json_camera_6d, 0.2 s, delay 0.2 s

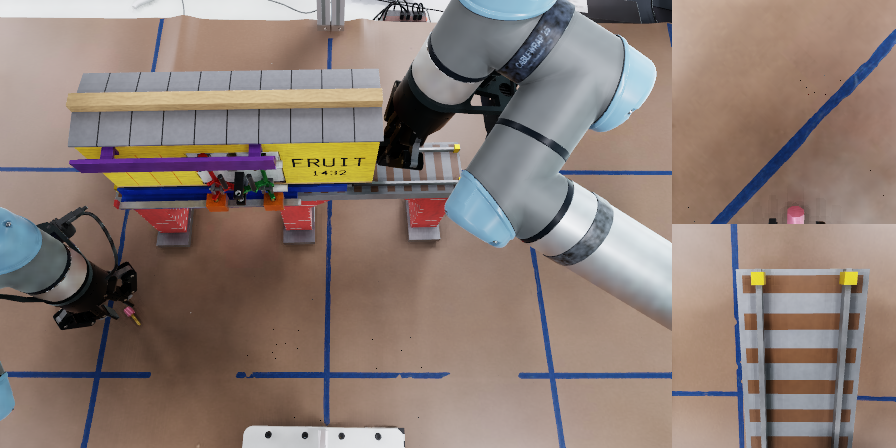R 75 -105 643, -26 34 90, 2 94 -35, 21. L -377 145 758, 2 41 91, 74 -62 26, 28. Camera 806, 1 -35 -94
{"right": {"position": [0.075, -0.105, 0.643], "rotation": [0.965, 0.070, 0.254, 0.024, 0.938, -0.347], "gripper": 0.021}, "left": {"position": [-0.377, 0.145, 0.758], "rotation": [-0.672, -0.668, 0.320, 0.741, -0.618, 0.263], "gripper": 0.028}}

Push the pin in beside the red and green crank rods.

{"right": {"position": [0.074, -0.105, 0.643], "rotation": [0.965, 0.070, 0.253, 0.024, 0.937, -0.348], "gripper": 0.000}, "left": {"position": [-0.376, 0.154, 0.779], "rotation": [-0.671, -0.668, 0.323, 0.741, -0.618, 0.261], "gripper": 0.028}}
